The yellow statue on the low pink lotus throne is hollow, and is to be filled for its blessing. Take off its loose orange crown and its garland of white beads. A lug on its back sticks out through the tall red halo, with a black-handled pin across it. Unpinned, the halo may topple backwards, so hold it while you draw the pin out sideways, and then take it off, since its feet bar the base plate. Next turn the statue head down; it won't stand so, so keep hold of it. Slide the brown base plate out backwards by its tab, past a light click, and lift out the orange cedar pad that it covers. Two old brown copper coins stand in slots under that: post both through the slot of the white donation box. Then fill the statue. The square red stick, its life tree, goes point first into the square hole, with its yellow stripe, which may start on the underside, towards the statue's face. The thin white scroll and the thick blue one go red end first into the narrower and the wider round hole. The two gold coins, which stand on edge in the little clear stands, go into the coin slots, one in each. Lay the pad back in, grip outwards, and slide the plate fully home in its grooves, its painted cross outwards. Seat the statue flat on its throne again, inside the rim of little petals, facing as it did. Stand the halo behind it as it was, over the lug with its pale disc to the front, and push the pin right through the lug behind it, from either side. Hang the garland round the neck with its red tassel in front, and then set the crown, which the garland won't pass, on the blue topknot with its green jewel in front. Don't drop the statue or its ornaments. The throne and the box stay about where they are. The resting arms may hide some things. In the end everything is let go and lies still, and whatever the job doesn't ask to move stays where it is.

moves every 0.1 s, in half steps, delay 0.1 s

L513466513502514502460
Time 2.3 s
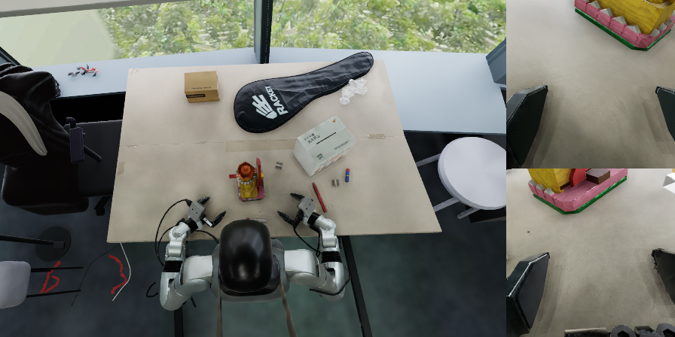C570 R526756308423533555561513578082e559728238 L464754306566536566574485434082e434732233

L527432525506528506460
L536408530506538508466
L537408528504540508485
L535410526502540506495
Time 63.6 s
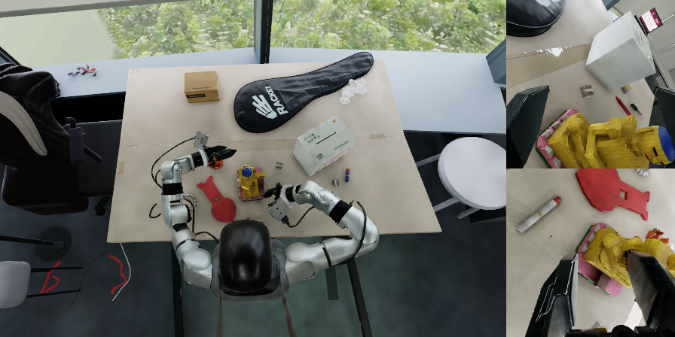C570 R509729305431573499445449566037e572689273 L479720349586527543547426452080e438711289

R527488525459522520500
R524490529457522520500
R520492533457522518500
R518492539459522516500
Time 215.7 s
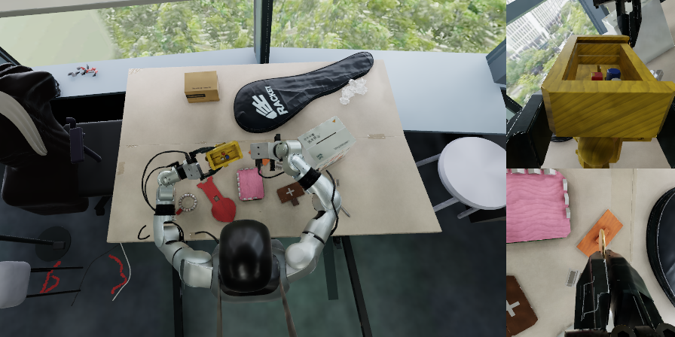C570 R505726343456587523495472596002e551694297 L469713337590502543533559426062e430722274

R439464473504482528499 L471526480526504495490
R438460469504484528499 L473526473528504498490
R436458466502486530499 L476528465528506498490
R438458465502488530499 L476526463528508496490
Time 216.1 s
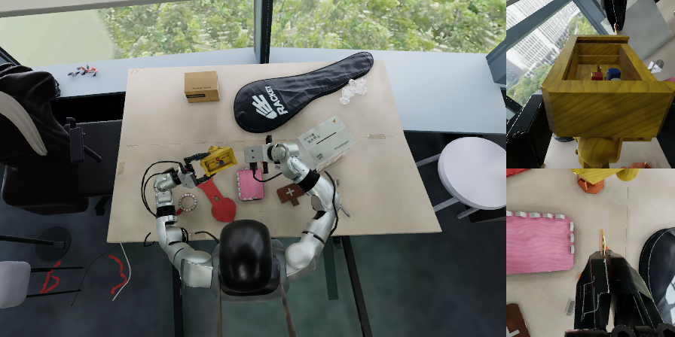C570 R494719338441578521490468594002e551695297 L464719333592496540531569435062e432725273

R438458465500490532499 L478522455528508496490
R436456460500490532499 L483520447528508498490
R438456461500490532499 L487518443528508498490
R442454461498494532499 L494508464518504497490
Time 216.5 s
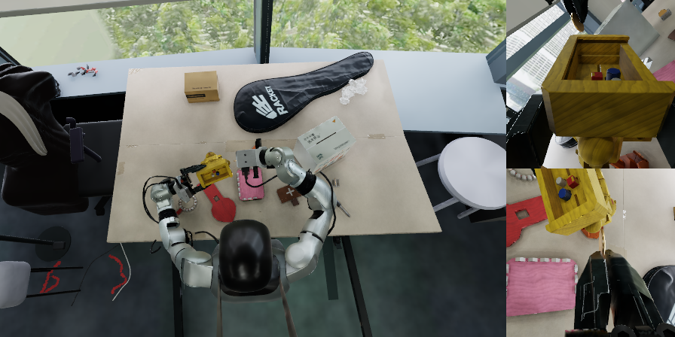C570 R483711332427566517491465593002e548697298 L460724324594489533528579446062e434728272

R442452459498494534499 L499502484508502496490
R446454459496496534499 L502498494
R446452459496498534499 L504496498e488488501
R448450459494500534499 L504498498e488486501
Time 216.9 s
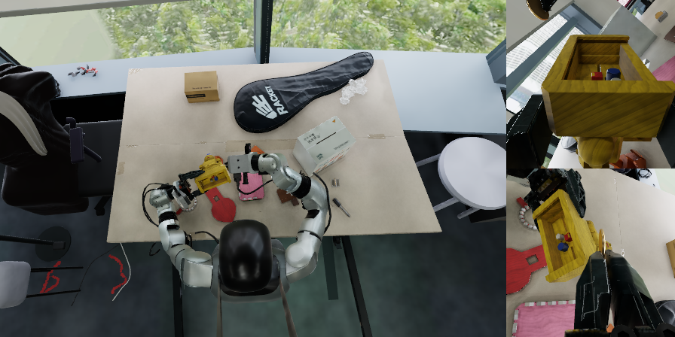C570 R471702324414548514495465593002e543701299 L460724322594488533528581449062e433728271

R454456463494500532499
R456456462492502534499 L504498500
R456452462490504536499
R464460468490504530499
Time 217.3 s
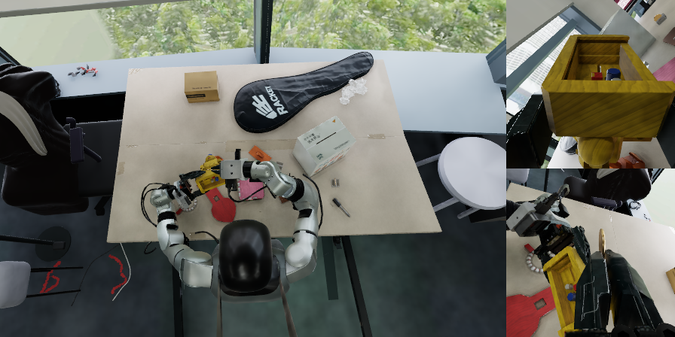C570 R463694318406532513502468595002e536705300 L460724322594487532529581449062e432727271

R466458468488504529499
R464454466486508533499
R471466472488504527499
R477468479486510527499
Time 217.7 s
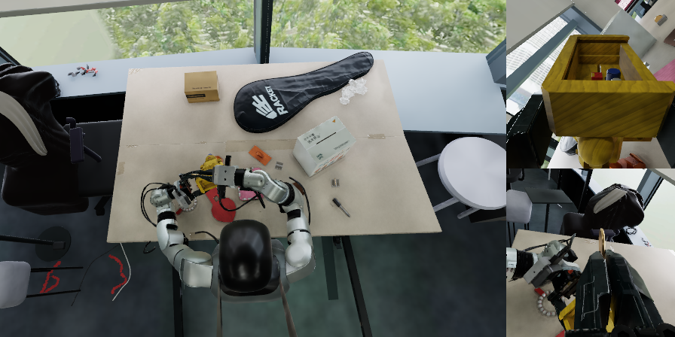C570 R456685311402515512508475596002e525709299 L460724322594487532529581448062e432726271

R473464477484512531499 Le492490502
R466458466478512537499 Le492488502
R473460477476516535499
R479466483474516533499e434522458
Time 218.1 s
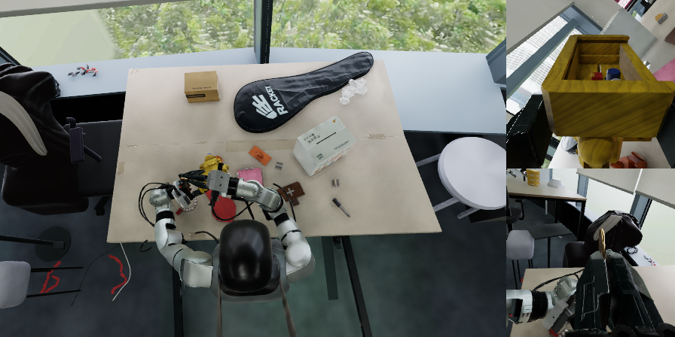C570 R450677306402496518518489598002e513713294 L460724322594487532529581448062e431725271

R483472489474518533499e444520455
R483478485472516531499
R483476481472514533499
R490488491483510519499e476514467 Le496496502
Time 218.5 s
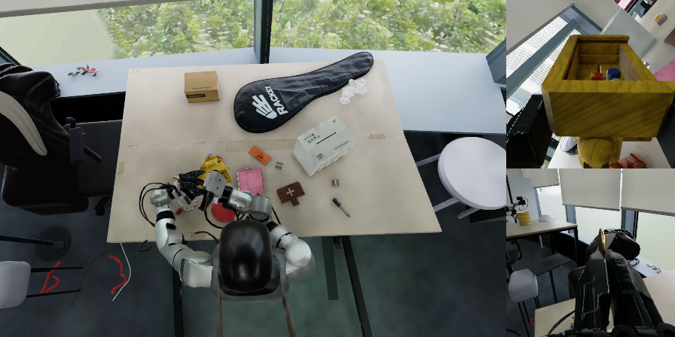C570 R447671305407480532530513595002e503715286 L460724322594487532529581448062e431725271

R498498498494506508499e500510492 Le498496502
R495502490e510506505 Le498498502
R493502484e508504502 Le500500502
R489498483489502509499
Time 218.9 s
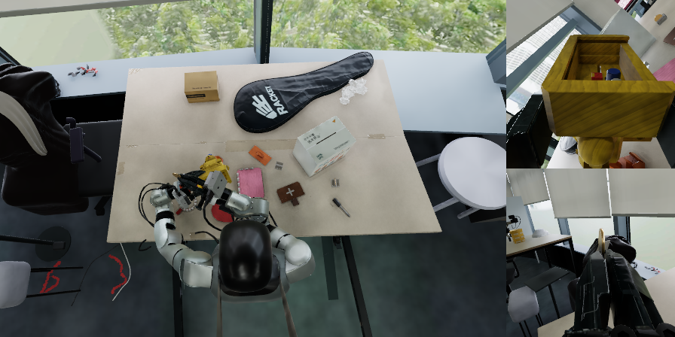C570 R448670307409478536533515593002e501716284 L460724322594487532529581448062e431725271

R489498483489502509499e491510481 Le500498502
R493498488494500508499e498508492 Le500498500
R498500494e512504507 Le500500500
R494502492e510504507 Le500500500
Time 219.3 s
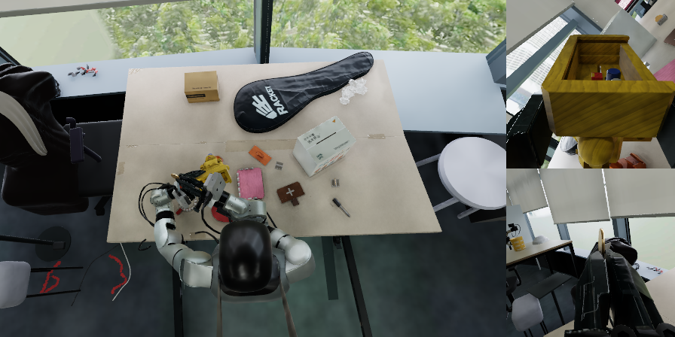C570 R447669306411476538534520592002e501717283 L460724322594487532529581448062e431725272

R494504492e510504507 Le500500500
R496504492e512502509 Le500500500
R494498492489504509499
R496498496487504509499e495508488 Le500500500
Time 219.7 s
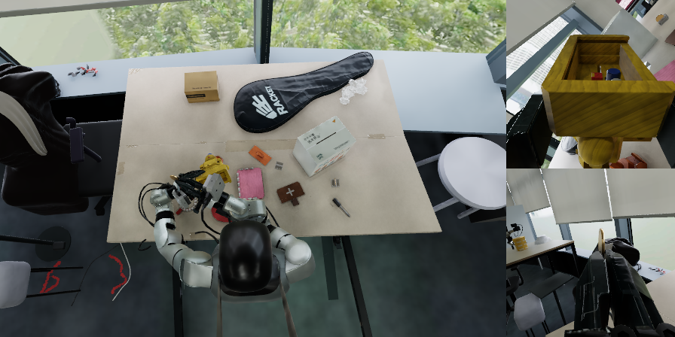C570 R447669305411475538533522592002e502718284 L460724322594486532529581449062e431725272

R498498500492504508499e500504496 Le500500500
R502500504e513500513 Le500500500
Re515500515 Le500500500
Re513498515 Le500500500
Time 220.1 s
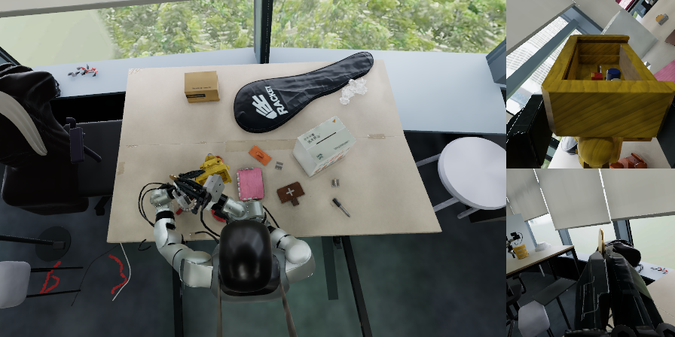C570 R446669304412474541534526590002e502719283 L460724322594486532529581449062e431725272

R496500500487506509499
R498500500488506507499e498504494 Le500498500
R500500504492506506499e504502500 Le500500500
R502502508e515498515 Le500500500
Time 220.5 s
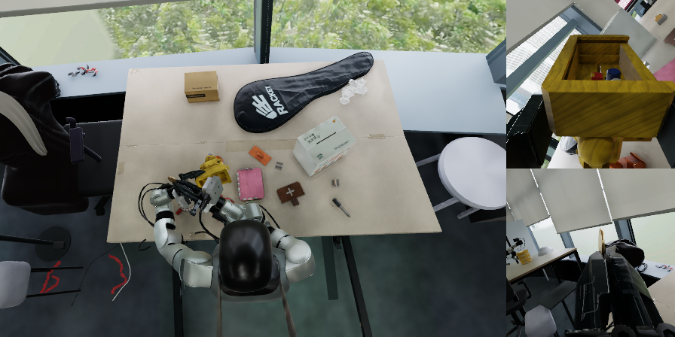C570 R446669304414473544535532588002e503719283 L460724322594487532528581448062e431725272

Re515498515 Le500500500
R498500502487506509499
R500500502487506509499e498504496 Le500500500
R500502502490504505499e504502502 Le500500500
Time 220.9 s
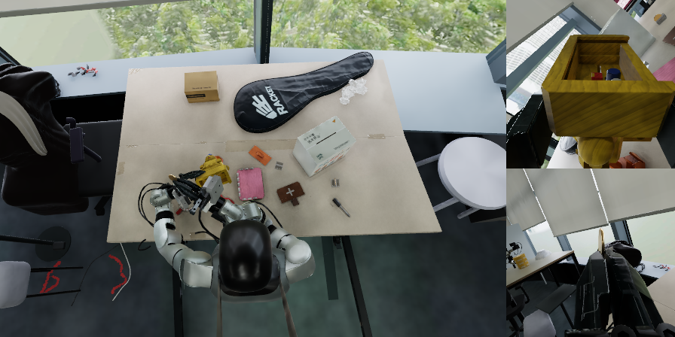C570 R445669304416472547535537586002e504719284 L460724322594487532529581448062e431725272

R504504508e515498515 Le500500500
R500506506486506507499
R500504506487506509499e502506496 Le500500500
R502504506490506505499e506502502 Le500500500
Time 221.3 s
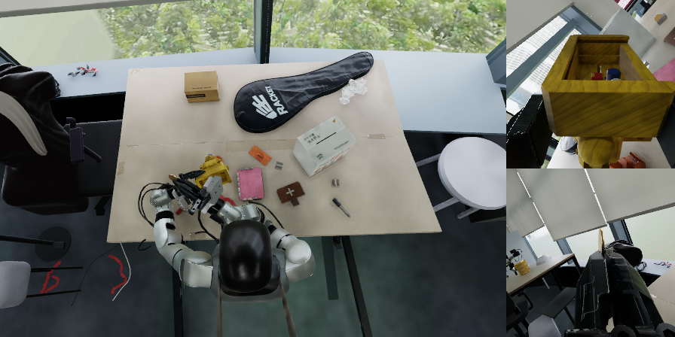C570 R445669304418472549535543583002e504719284 L460724322594487532529581448062e431725272

R504504508e515498517 Le500500500
R502506506486508507499
R500506506485506509499e502504496 Le500498502
R502506508490504505499e506502502 Le500498500
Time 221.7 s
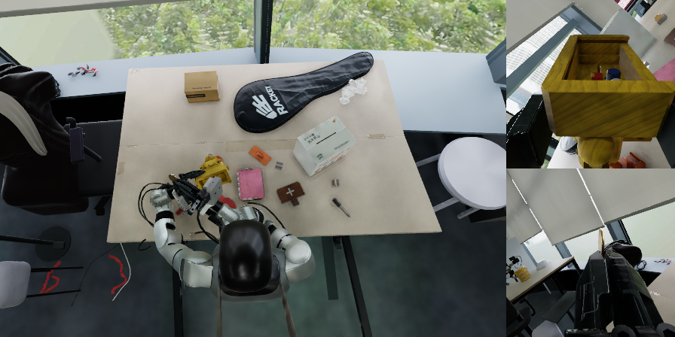C570 R445670304420472553535549580002e504720284 L460724322594487532529581448062e431725272

R503510514484510507499
R502508508486508507499e500504498 Le500498500
R502506508490506505499e506500504 Le500498500
R505510514483510509499
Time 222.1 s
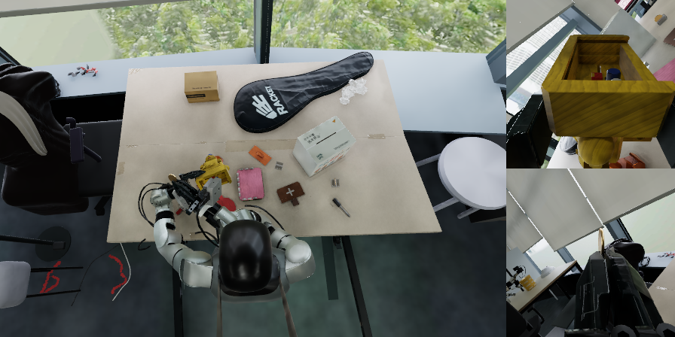C570 R445670306423473558536556574002e504720282 L460724322594487532529581448062e431725272

R504510508484508507499e500502498 Le500500500
R502508506490506505499
R504506508
R504504506
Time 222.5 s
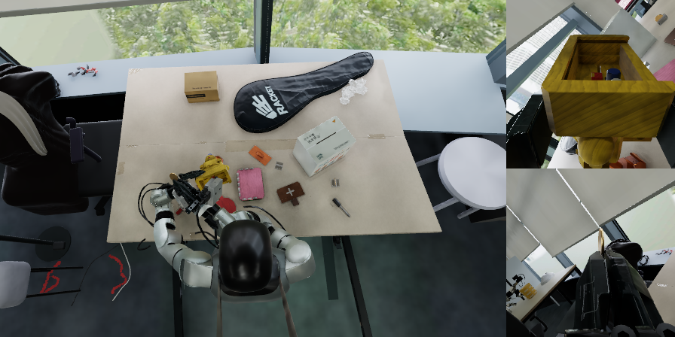C570 R445671306425473561536561571002e504721283 L460724322594487532529581449062e431725272

R504504508
R504504508
R504502506
R502502504
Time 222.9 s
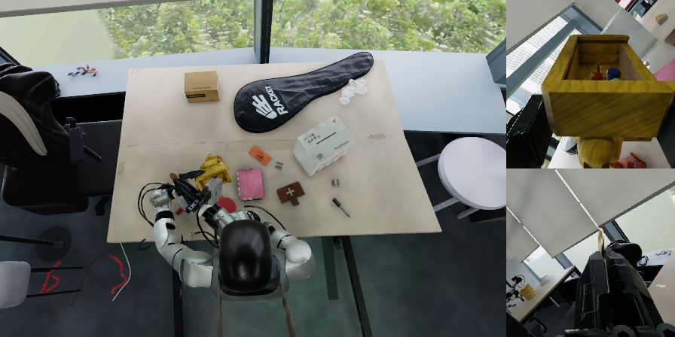C570 R446671306426473561536561571002e504721283 L460724322594487532529581449062e431725272

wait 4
L502502498
hold
hold
hold
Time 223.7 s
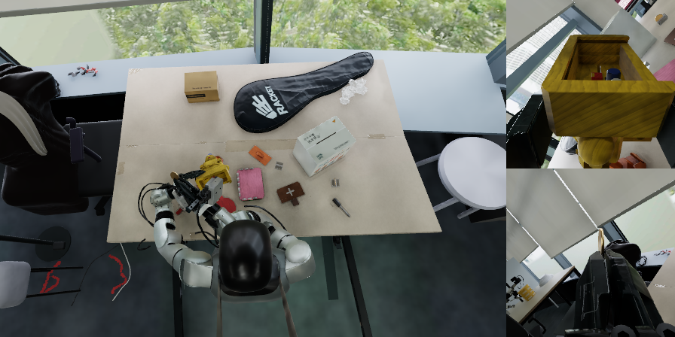C570 R446671307426474562537561570002e505721283 L460724322594487532529581449062e431725272

hold
Re504496506 Le500500500
Re507494512 Le500500500
R504520498486498507499
R504520498486496507499e508514494 Le500500500
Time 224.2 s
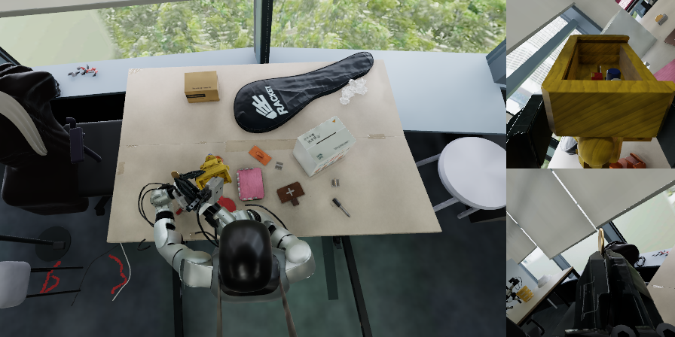C570 R446673307426475563537563569002e506721284 L460724322594487532529581449062e431725271

R504512498490498505499e510506503 Le500500502
R508518496485498511499
R506518498485498509499e512514497 Le500500502
R504510496492498508499e512506503 Le500500502
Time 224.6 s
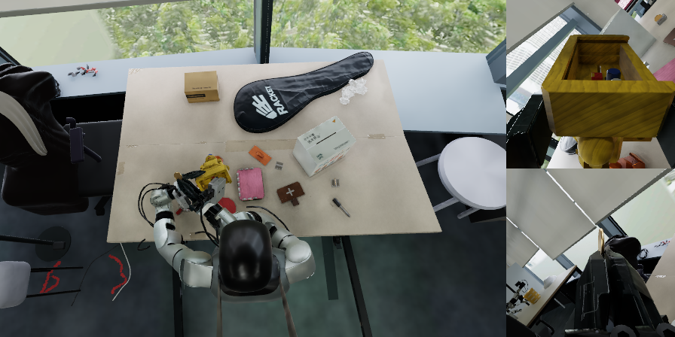C570 R447677308427478565533572561002e507723283 L460724322594487532529581448062e430725271

R506516496485498509499
R506518498486498507499e510510497 Le500500502
R504510496490498505499e510502505 Le500500502
R506518496486498507499
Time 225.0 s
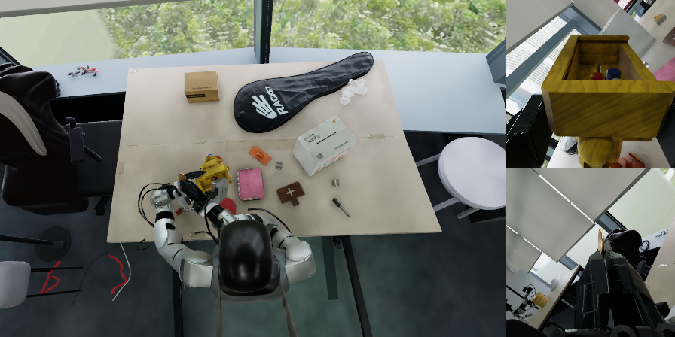C570 R448680308428480566531576557002e509725282 L461724322594487532529581448062e430725271

R508518498486498507499e510508497 Le500500502
R506510498490498505499e510502503 Le500500502
R506516498484498507499
R506516498484500505499e506504500 Le502500502
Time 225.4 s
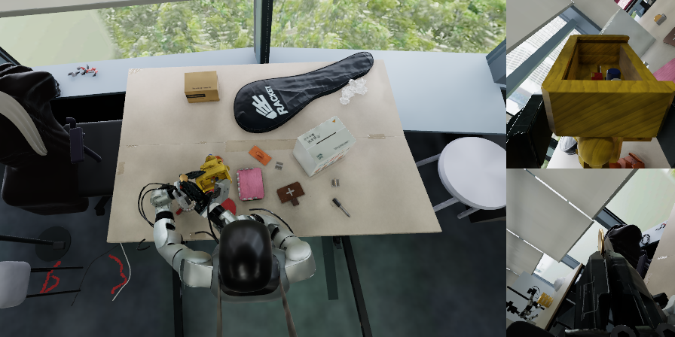C570 R449683308428484567528582550002e511726282 L460724322594487532529581448062e430725271

R504510498490500503499e508500506 Le502500502
R506518498484498505499
R508516500484498505499e508504500 Le502500502
R510528501474500507499
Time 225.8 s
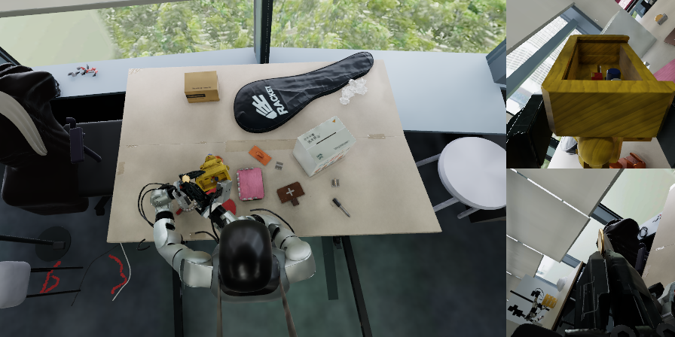C570 R450687309428490569526587541002e512727282 L460724322594487532529581449062e430725271

R508516498482500505499e506502500 Le502500502
R510528501472500506499
R506518500482498503499e508502500 Le502500502
R508528500474498505499
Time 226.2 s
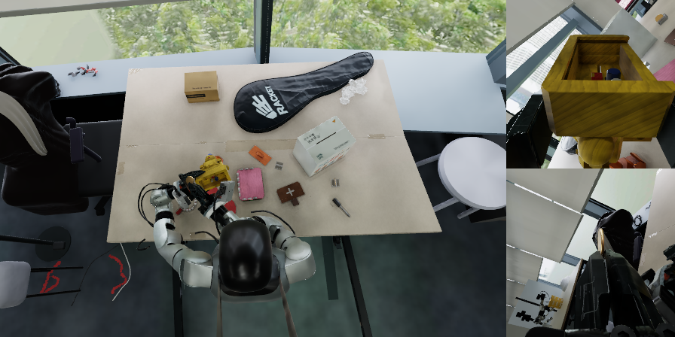C570 R451692309429498570524593528002e513728281 L460724322594487532529581449062e430725271

R506518498482500501499e506502502 Le502500502
R510528499472500502499
R506516498482500503499e506500504 Le500500502
R510526501474500503499
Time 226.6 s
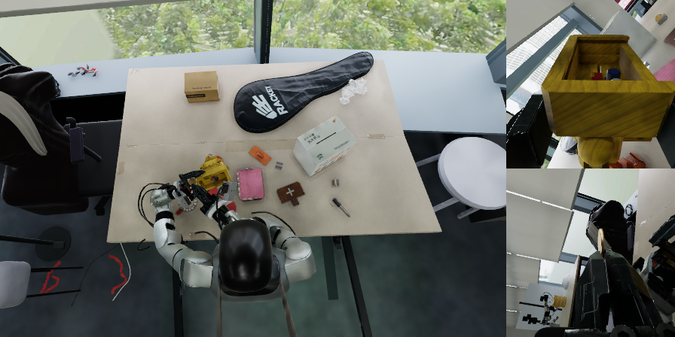C570 R452696309429507570524596514002e513729281 L460724322594487532529581449062e430725271

R506518500482500501499e504498504 Le500500502
R508526500474500501499
R508518502482500501499e504500504 Le500500502
R510526503472502500499
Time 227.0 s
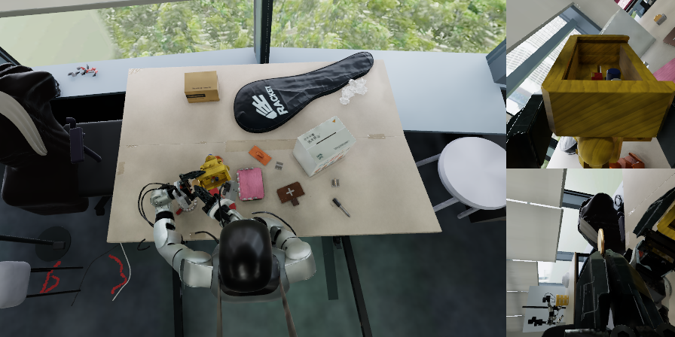C570 R453701310429517568524597502002e513729280 L461724322594487532529581448062e430725271

R508516502480502499499e502498504 Le500500502
R510524501472502500499
R508518502482502499499e504498506 Le500500502
R510526503472502498499
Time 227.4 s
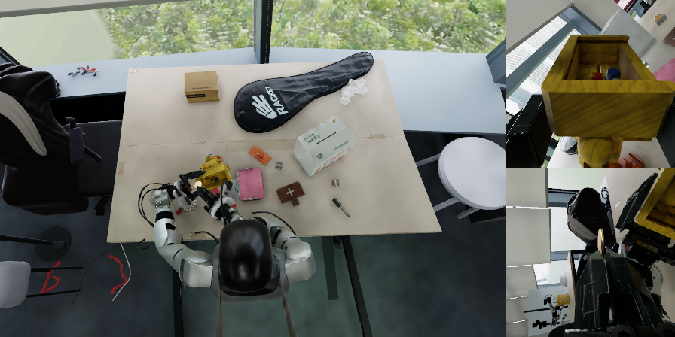C570 R455705310430527566525596487002e513729281 L461724322594487532529581448062e430725271

R506516502482502499499e502494508 Le500500500
R508524502472502498499
R512532505466504494499
R512544507458502496499
